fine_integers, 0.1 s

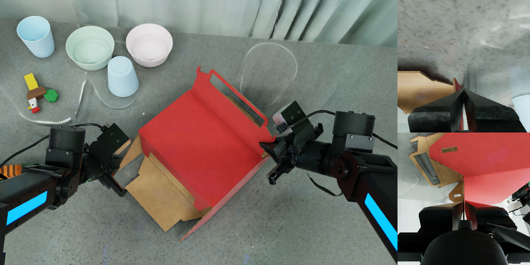R 444 -195 165, 46 59 -66, -67 72 18, 3. L 452 114 41, 42 -47 -78, 74 67 -1, 0. Camera 168 6 853, 40 -9 -91, -2 -100 8
44446,-19477,16520,-7784,22315,5833,253,45178,11416,4077,10060,22837,-3691,0

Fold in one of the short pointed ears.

44442,-19463,16521,-7784,22315,5833,0,43668,9574,4366,9869,22727,-3593,0
